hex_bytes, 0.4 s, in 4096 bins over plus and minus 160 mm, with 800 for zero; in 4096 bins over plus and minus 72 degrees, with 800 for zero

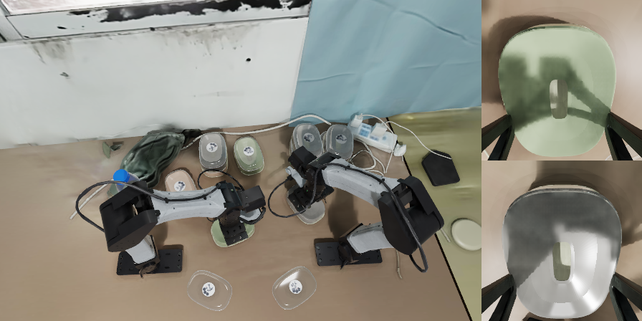R 215 930 330, 3 100 -3, 84 -1 55, 88. L -43 930 245, -1 100 -1, 38 -1 -93, 88. Camera 973, -1 89 46, 100 1 0

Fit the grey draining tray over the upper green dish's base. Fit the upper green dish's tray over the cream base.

80080080080080080027C80A804800800800800294
